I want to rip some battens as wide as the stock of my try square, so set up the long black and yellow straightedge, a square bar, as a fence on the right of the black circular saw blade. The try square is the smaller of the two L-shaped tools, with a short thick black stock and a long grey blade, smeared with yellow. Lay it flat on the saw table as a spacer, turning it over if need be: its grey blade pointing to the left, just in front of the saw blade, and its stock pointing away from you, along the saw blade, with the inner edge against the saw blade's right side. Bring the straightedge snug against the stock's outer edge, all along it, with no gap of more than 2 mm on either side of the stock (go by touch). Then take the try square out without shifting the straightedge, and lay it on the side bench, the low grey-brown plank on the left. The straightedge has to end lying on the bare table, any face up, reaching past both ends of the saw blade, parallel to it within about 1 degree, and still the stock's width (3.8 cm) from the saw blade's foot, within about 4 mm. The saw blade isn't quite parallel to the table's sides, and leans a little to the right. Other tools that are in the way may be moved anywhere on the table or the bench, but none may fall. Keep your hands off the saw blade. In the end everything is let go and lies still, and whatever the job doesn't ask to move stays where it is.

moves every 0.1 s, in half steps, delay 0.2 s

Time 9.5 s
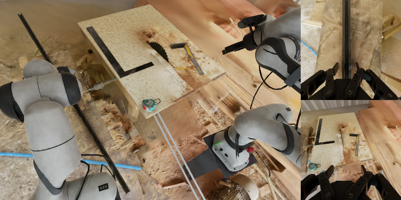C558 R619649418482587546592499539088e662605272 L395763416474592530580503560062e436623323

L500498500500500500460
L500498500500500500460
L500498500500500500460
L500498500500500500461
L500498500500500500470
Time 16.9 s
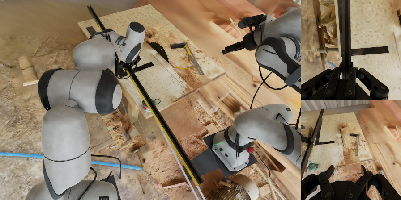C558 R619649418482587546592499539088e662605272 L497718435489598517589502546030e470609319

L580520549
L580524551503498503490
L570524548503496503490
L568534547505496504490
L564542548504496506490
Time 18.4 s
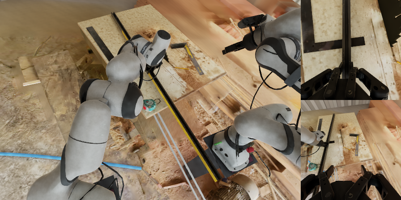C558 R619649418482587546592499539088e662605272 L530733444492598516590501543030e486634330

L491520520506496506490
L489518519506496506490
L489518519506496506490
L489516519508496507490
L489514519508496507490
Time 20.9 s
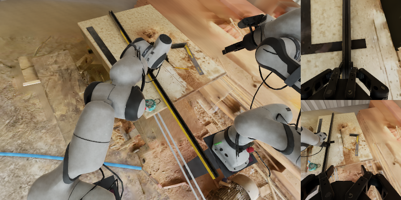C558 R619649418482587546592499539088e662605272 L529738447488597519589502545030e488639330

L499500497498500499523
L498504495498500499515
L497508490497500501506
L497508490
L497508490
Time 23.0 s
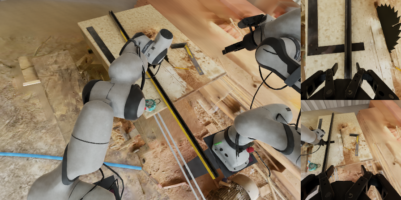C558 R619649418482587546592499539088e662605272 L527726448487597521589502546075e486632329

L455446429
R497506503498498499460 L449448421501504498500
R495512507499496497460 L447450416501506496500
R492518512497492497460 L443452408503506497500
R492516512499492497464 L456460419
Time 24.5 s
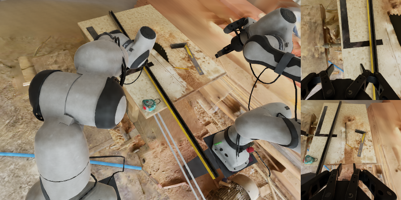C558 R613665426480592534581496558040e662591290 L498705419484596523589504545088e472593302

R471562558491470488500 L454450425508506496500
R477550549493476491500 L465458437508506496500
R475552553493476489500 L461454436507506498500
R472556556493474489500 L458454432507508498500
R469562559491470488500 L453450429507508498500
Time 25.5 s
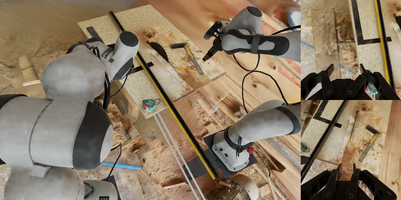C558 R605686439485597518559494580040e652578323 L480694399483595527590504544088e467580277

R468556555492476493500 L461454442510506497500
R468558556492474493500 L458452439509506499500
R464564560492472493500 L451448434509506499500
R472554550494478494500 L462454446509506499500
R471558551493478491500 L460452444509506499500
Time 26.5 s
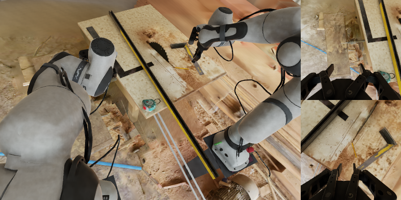C558 R596707455492600505531498595040e632581353 L460682379482593531590503543088e466577248

R465562545486472491500 L452450432508506501500
R470550538487478494500 L463456443506506500500
R473546535489482494500 L460452439506506500500
R476540532489482496500 L458452437506506500500
R479538531489482496500 L452448432506506500500
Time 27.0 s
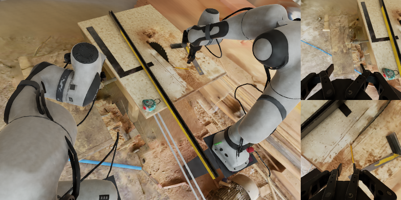C558 R592717461498600499517501599040e622587364 L451676369482592534591503542088e465580233

R483528524491486497500 L462456444506506500500
R487520519492492499500 L461454442508506501500
R492512512494494500500 L458454439508506501500
R493506508495496502500 L451450434508506501500
R494502504495496502500 L460456446508506501500
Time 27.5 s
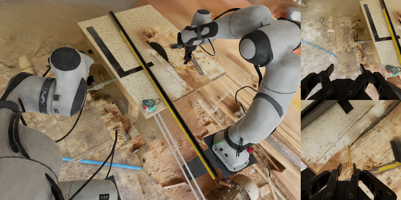C558 R589723465502600496509504600040e616592371 L442670359481592535591502542088e466585219

R496498501495498502500 L458454443508506503500
R496498499 L457454441508506503500
R496498499 L448450435508506503500
R497498497 L457456447508506503500
L453454446509506505500
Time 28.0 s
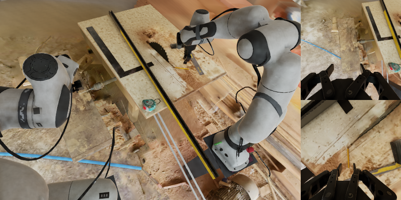C558 R589723466502600496508504600040e616593372 L433664349482591537591501541088e467593207

L452454443509506505500
L449454440506506506500
L455458448507506505500
L461460455507506505500
L469464462507506505500
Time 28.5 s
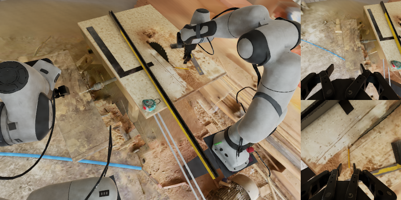C558 R589723466501600494508506600040e616593372 L423658339482590540591500541088e470601198

L471468467504504506500
L476472472504504506500
L478474478504504506500e498530476
L481476481504504506500e495526479
L484478484505504504500
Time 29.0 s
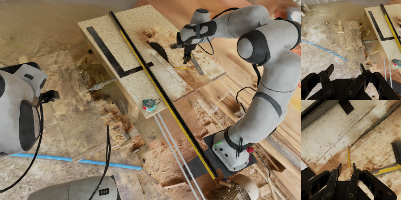C558 R589723466501600494508506600040e616593372 L419654333481589541592500540088e472606193

L488478487503506503500
L488478487503506503500
L486476487503504503500
L489476490503504503500
L490478492502504505500
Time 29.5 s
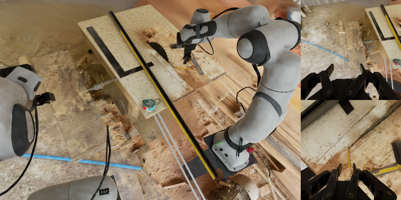C558 R589723466501600494508506600040e616593372 L416654330482589542592500540088e472608191

L491478495502504505500
L491480497502504505500
L492480497
L492482497
L492482497
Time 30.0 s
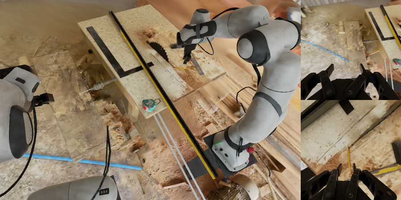C558 R589723466501600494508506600040e616593372 L416653330481589543592501539088e472609190

L494486498
L496490499
hold
hold
hold
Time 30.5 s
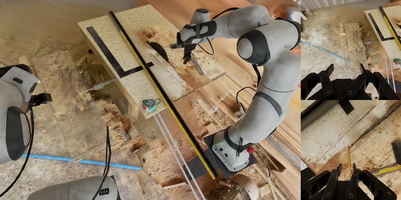C558 R589723466501600494508506600040e616594372 L415651329480588544592502538088e472610189

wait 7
R500512500
R501522498
R501546498
R499562497
R498570499
R497556503
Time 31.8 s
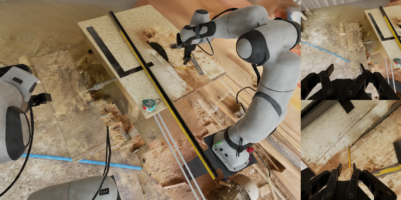C558 R589726465502600493508507599040e615595373 L415651329480588544592502538088e472610190

R496548505503496503500
R496540505503496503500
R496534505503496503500
R496532505
R494532504
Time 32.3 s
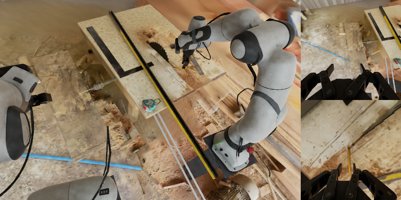C558 R589735464502600492508507599040e613598377 L415651329480588544593502538088e471610190

R494526504
R496524505
R496524505
R495524507
R495522507
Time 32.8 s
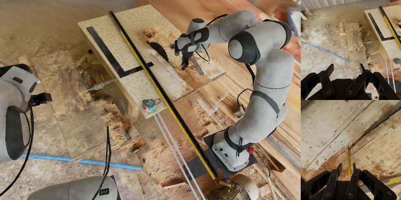C558 R589738464503600492508507599040e612599378 L415651329480588544593502538088e471610190

R495518507
R495514507
R495512507
R495510507
R496508505
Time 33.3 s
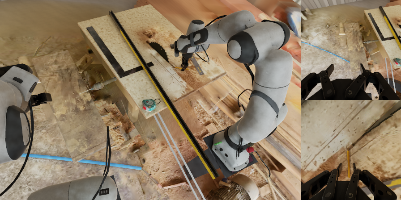C558 R589740464502600493507507599040e612600379 L415651329480588544593502538088e471610190

R497506501
hold
hold
hold
hold
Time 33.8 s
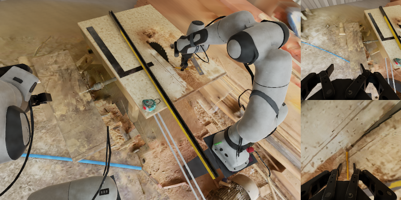C558 R588741465501600494507506600040e612601379 L415651329480588544593502538088e471610190

hold
R501500498500500500460
R501498498500500500460
R501498498500500500463
R501498498500500500472
R500498500500500500482
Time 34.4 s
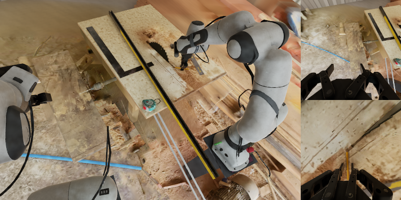C558 R589741465501600494507506600019e612601379 L415651329480588544592502538088e471610190

R500498500500500500491
R500498500500500500494
R500498500500500500494
R500498500500500500494
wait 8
R500494500
R500488500
R502462501
R502436501
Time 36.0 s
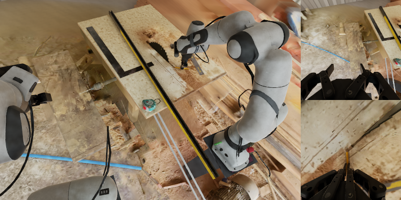C558 R588741465501600494507506600006e612600379 L415651329480588544592502538088e471610190

R503436499
R506444494
R510466489
R513484488496500494494
R515498486496500494494
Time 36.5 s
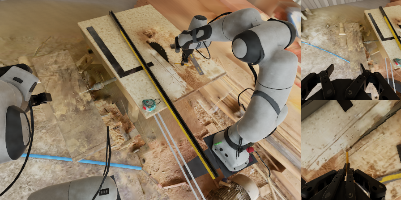C558 R587731467498600496507504600006e614597376 L415651329480588544592502538088e471610190

R515502486494500492494
R515502488496500492494
R514500490496500494494
R509498493496500494494
R506498496
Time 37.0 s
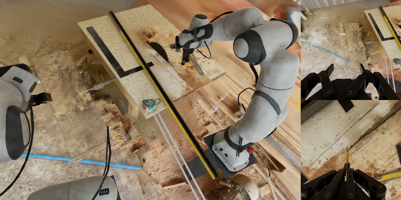C558 R588731466499600495506505600006e615596376 L415651330480588544592502538088e471610190

hold
R497496501
R495496502
R497498503
R497500503
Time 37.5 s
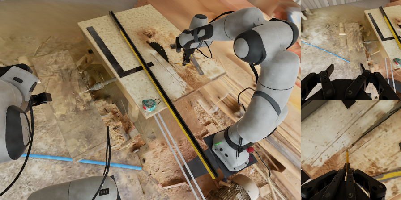C558 R589731465501600493507506600006e615596375 L415651330480588544592502538088e471610190

hold
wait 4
R515502505500506500494
R531502509500512500494
R559504514501522498494
R579504517500528500494
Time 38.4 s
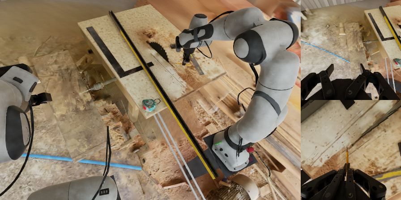C558 R590730466501600494509506599006e615596376 L415651330480588544592502538088e471610190

R583506516500530500494
R588506514499534502494
R588506514499536502494
R586506513499536502494
R586508513501538504494
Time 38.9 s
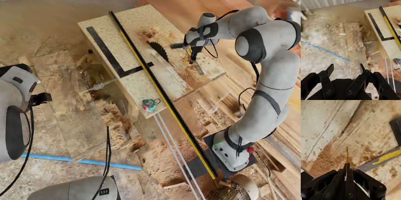C558 R606730470503600494527505596006e618596377 L415651330480588544592502538088e471610190

R586508513501538504494
R584510514501538504494
R586510515501538503494
R585512517501538503494
R583512518501538503494
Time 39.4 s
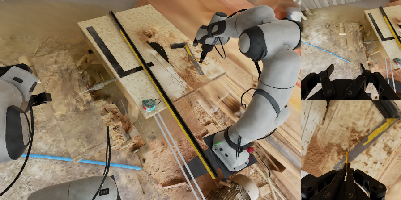C558 R624730473503600494548504588006e623596379 L415651330480588544592502538088e471610190

R574520519501534504494
R563526520501530504494
R550530520501524504494
R530538517501516503494
R512542513501510503494
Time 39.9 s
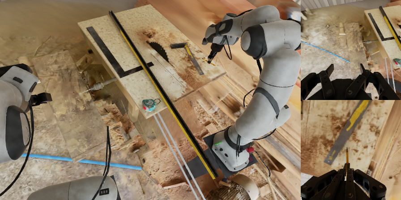C558 R639731475502600494564503576006e626597381 L415651330480588544592502538088e471610190

R502542513501506503494
R497534514503506503494
R497532516505504504494
R495530515505504504494
R495530515505502504494
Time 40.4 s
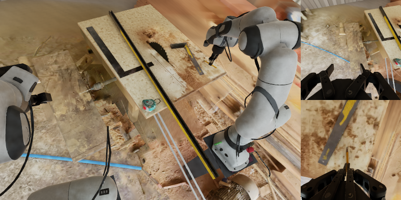C558 R642736475503600492567504574006e626600384 L415651330480588544592502538088e471610190

R497532516507502505494
R496530518507502505494
R498528518507502505494
R499524516507502505494
R499520516506502506494
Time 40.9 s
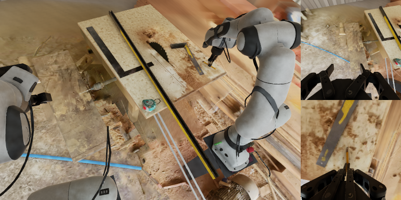C558 R641738474503600491567504574006e625601385 L415651330480588544592502538088e471610190

R499516516506502506494
R499514516506502506494
R499514516507502505494
R497514516507502505494
R498514512505500504494
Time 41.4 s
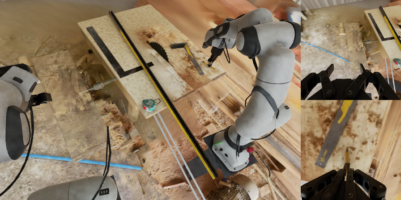C558 R641739475502600492568504573006e625602386 L415651330480588544592502538088e471610190

R499510508
R501506504
hold
hold
hold
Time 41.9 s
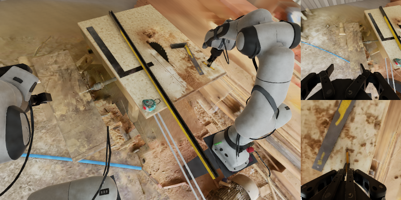C558 R641741476501600494568504573006e626602387 L415651330480588544592502538088e471610190

hold
hold
hold
R501498498500500500534
R501498498500500500534
R501498498500500500532
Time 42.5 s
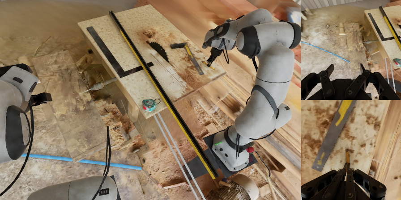C558 R641741477501600494568504573007e626602387 L415651330480588544592502538088e471610190

R501498498500500500523
R501498498500500500514
R501498498500500500505
hold
hold
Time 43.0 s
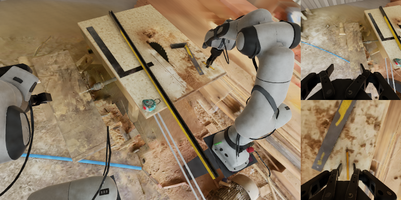C558 R641741477501600494568504573040e626602387 L415651330480588544592502538088e471610190

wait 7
R501492498
R500486500
R496460499
R492436499
R473412493500502500500
R453398482499504502500
R430414469499508502522
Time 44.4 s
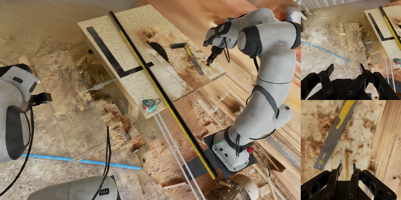C558 R640735479500600497568503573040e627600384 L415651330480588544592502538088e471610190

R415438458500510500522
R415462453500510500519
R413480451500512500510
R414490455503512499500
R414496462504512499500
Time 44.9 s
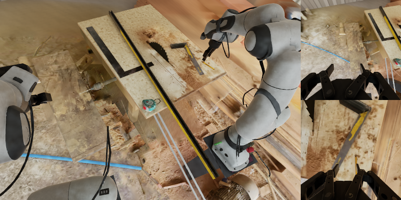C558 R625723475495600499570504571062e626593376 L415651330480588544592502538088e471610190

R434498471505510498500
R433496473504510499500
R429496473506512500500
R419494472506514500500
R433494474506512500500
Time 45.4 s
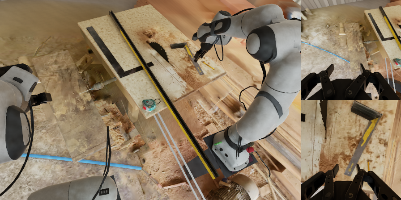C558 R610723471494600502573504568062e623590371 L415651330480588544592502538088e471610190

R429494473506510500500
R427496472506512500500
R417496471506512500500
R433496474506510500500
R430496476506510500500
